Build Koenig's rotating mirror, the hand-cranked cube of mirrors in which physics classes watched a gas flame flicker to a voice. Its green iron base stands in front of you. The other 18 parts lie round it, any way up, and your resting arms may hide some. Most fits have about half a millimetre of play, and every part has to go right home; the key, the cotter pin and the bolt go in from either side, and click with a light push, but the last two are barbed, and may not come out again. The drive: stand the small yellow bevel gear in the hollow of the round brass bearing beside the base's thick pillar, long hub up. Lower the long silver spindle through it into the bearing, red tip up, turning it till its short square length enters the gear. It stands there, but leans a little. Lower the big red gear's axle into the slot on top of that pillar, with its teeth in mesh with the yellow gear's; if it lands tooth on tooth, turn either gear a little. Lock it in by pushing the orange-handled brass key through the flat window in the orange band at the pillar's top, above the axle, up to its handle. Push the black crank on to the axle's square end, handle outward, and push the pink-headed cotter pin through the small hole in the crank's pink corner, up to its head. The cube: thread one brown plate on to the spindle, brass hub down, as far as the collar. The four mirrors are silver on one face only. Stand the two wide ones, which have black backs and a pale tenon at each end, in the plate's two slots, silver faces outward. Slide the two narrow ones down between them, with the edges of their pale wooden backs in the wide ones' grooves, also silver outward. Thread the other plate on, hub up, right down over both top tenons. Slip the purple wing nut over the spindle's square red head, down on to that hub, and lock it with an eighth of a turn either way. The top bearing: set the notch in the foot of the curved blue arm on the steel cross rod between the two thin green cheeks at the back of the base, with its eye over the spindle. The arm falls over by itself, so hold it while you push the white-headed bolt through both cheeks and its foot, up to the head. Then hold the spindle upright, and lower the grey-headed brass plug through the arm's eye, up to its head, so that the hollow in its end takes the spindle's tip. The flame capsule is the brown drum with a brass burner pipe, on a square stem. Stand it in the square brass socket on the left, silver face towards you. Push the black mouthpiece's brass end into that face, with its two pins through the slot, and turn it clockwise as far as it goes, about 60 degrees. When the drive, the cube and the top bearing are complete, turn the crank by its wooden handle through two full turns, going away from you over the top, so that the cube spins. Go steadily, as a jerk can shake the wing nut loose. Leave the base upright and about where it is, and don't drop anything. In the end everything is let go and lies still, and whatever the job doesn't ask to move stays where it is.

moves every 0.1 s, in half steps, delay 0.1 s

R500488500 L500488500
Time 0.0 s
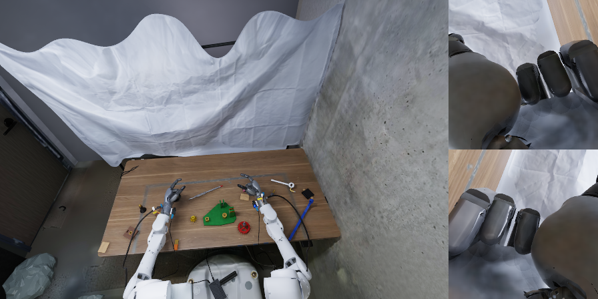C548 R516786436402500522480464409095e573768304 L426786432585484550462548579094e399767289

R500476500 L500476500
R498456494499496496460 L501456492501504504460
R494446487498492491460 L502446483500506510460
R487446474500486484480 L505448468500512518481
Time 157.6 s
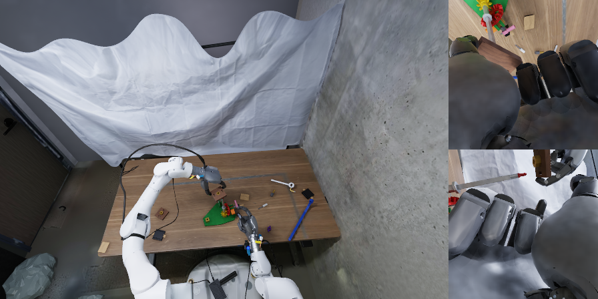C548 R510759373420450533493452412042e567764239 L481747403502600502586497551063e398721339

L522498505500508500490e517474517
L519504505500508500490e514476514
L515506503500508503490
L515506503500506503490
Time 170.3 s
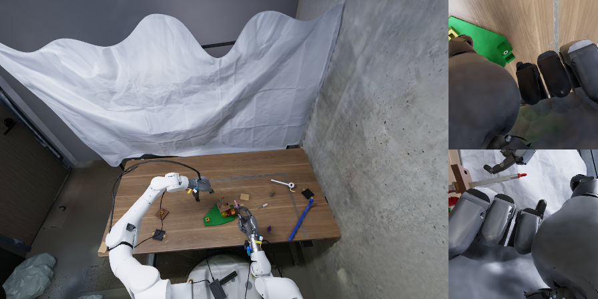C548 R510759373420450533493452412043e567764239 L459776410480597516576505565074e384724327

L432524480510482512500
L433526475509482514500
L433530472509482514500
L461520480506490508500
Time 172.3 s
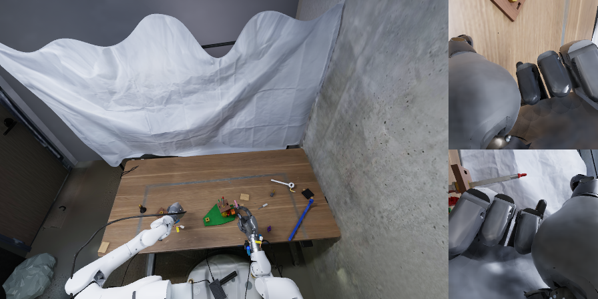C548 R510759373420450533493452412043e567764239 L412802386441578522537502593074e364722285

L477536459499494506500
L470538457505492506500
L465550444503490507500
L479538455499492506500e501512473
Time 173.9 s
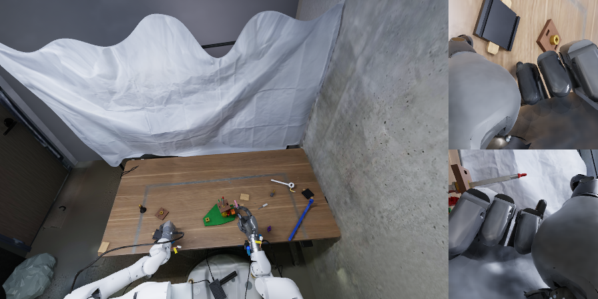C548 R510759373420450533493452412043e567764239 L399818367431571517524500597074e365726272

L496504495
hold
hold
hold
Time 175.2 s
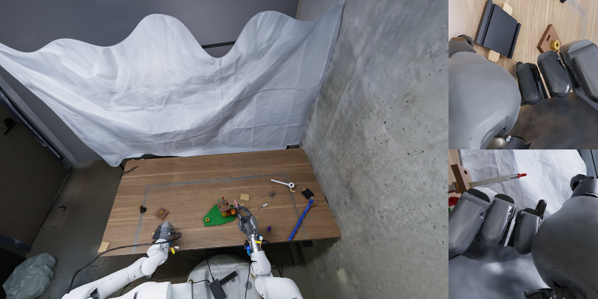C548 R510759373420450533493452412043e567764239 L395819367432571518524499597074e364723271

L474504506e501500489
L480508504
L481510502
L488506502
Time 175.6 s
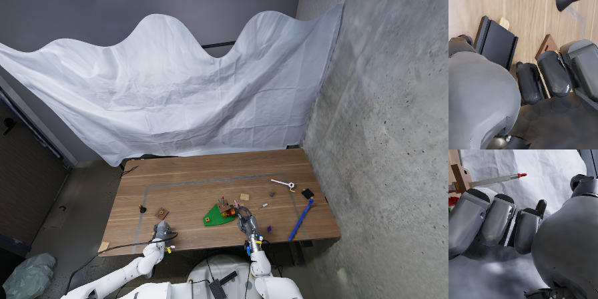C548 R510759373420450533493452412043e567764239 L390820369431570518524499597074e364722270

L490506503500498500492
L491510502500498500492e506522479
L493510503e508526475
L493508501
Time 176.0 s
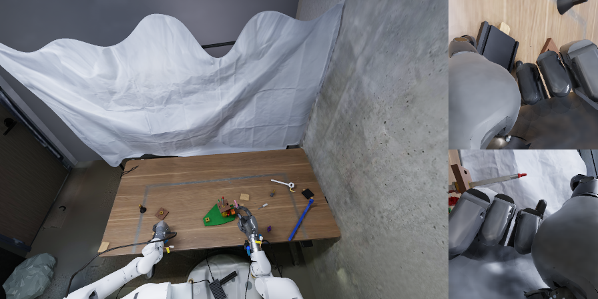C548 R510759373420450533493452412043e567764239 L388821369431570518523499597068e364724269

L493506501
L494506499500500500460
L496504498499500498460e504510486
L499504496499500498460e504510486
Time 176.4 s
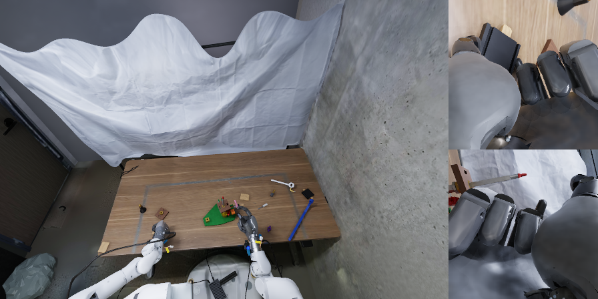C548 R510759373420450533493452412043e567764239 L388822370431570518524498597057e365726267

L499504496500500500460
L500504497498500501460
L500504497
L500504497
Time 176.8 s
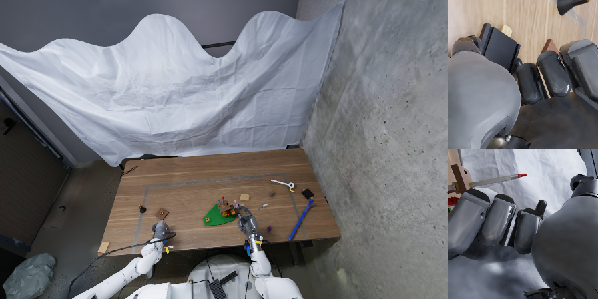C548 R510759373420450533493452412043e567764239 L387822370431570518524498597057e366727266

L500504497
L500504497
L500504497
L499504496
L499504496
L500502497
R501502502502496496500 L500496497
R501502504502494490500 L500488497
R506504513505488481500 L506462501
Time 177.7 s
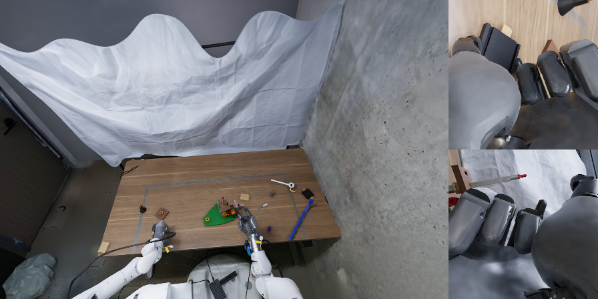C548 R510759373419451532494453412043e568764240 L387822369431571517523499597057e365726266

R505502519508482475500 L511438507503500497490e494468492
R509500521510480474500 L522424518503500495490e499480486
R507502518508482475500 L531426516502498493490
R505504516508484478500 L532430520504498492490
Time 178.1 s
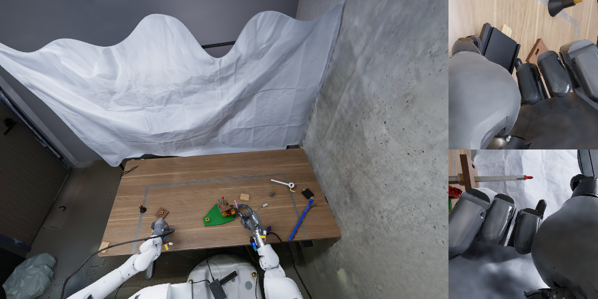C548 R511760376409464520498457410043e577763246 L390812370433572516522499598057e364722265

R505502516506486479500 L537432524504498492490e503516487
R507504518506486479500 L539432523504498492490e509534485
R508502516506484479500 L547426529506498488490
R507502512504490486500 L527446524506500492490
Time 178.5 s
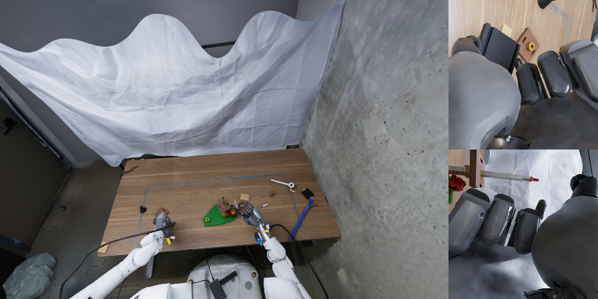C548 R512761378403476508502461408043e585761252 L397801372437576514520498598057e365724263

R506500513504492486500 L527446524506500492490e510538497
R502504512506488482500 L536444519504496489490e514550501
R507502518508486478500 L547428529506496485490
R506500513504490486500 L530448524506498492490
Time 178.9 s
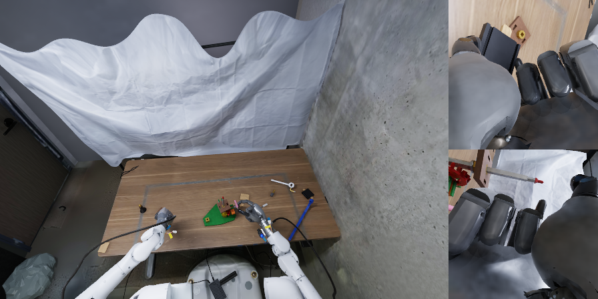C548 R512761380401487500505464407043e590759258 L403791375442580514517496598057e367730264

R506500513504490486500 L529450523505498493490e507526518
R504504512505488483500 L538446518503496487490e510532525
R507502518506486479500 L550430526506498485490
R504500512504490486500 L530450522505498491490
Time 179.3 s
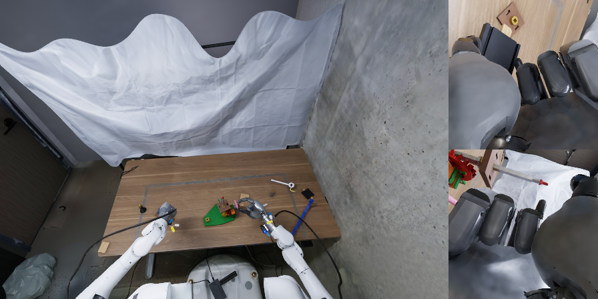C548 R513762382400497491509466407043e594757264 L409782378448584513514494599057e368734268

R506500513506490485500 L530452522505498491490
R506504513506488482500 L539446520504496486490
R508502519508486478500 L549432525507496484490
R506498513506492488500 L531452519505498491490
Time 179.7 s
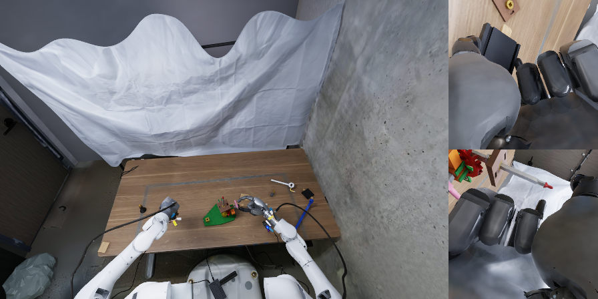C548 R514763384402509483513468406043e598754270 L416774381454588513511492599057e368735274

R506498513506492488500 L532454518504498489490e497488534
R504504512505486483500 L541446518503496485490e497484544
R507502518506484479500 L546434525506494482490
R505500516504492486500 L531454519505498491490
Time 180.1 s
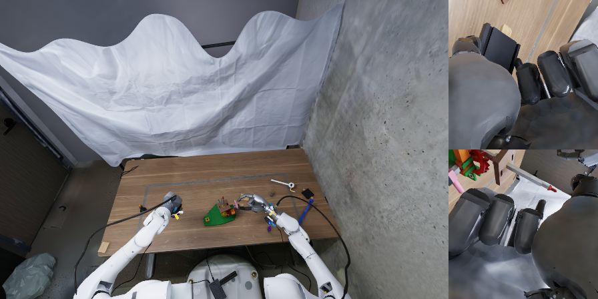C548 R514763386405520475518469407043e600752276 L423765384463592512507490599057e368735282

R504500515504492486500 L537456517506498488490e498482535
R503504513506488482500 L544450516505494483490e498478545
R507500518508484478500 L549436522506494482490
R506498513504490486500 L534456516504498489490
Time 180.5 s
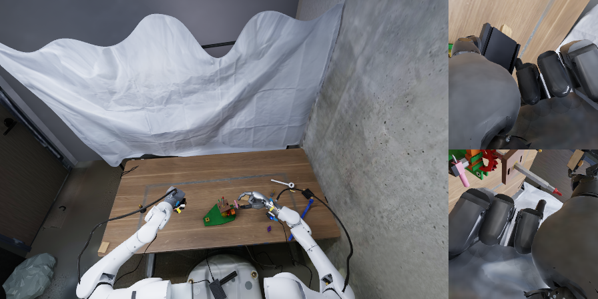C548 R515764388410531469522470407043e602749283 L430757387472595513502487599057e369733290

R504498515506492488500 L537458517504498486490e501480536
R503504513505488483500 L544454516504494479490e501476543
R507502518506486479500 L550440521505492478490
R506498521508486478500 L556442521504494476490
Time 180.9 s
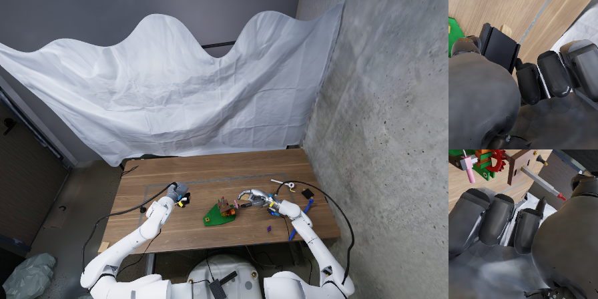C548 R516764390417541463526470408043e603746290 L438749390483598513497486599057e370731298

R505498519506486479500 L560442523505494475490e517488556
R505498519506486482500 L552448520507492477490e509476546
R505498516506490488500 L554450518505492475490
R503496513505492491500 L561452518504492471490
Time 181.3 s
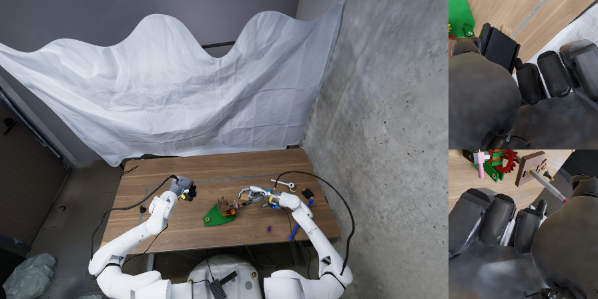C548 R516765393427553457531470410043e604743298 L448739394499599515489485598057e374731308

R503498507504494492500 L548462515504494476490e513486536
R502498506 L550468514505492475490e510482531
R503498503 L554464516506490469490
L564470512507490464490
